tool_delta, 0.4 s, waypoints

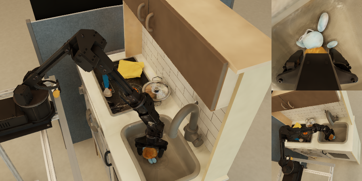R 45 750 473, 1 100 -1, 99 -1 -13, 55. Camera 775, 0 71 71, 100 0 0

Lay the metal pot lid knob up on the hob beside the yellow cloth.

R506504407499501500501
